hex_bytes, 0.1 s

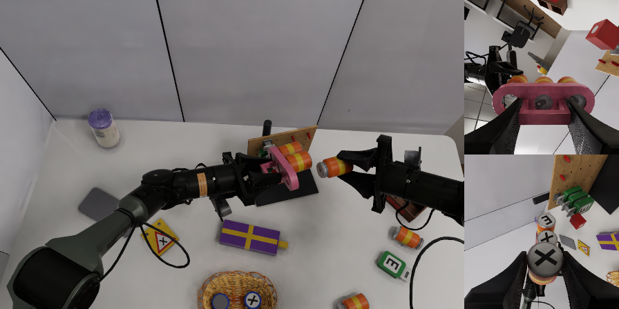R 215 653 317, -76 40 50, 15 87 -46, 38. L 72 686 319, 96 15 23, -27 49 83, 48. Camera 942, -1 89 46, 100 1 0

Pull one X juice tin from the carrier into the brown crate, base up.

800800800800800800FFF800800800800800800F71
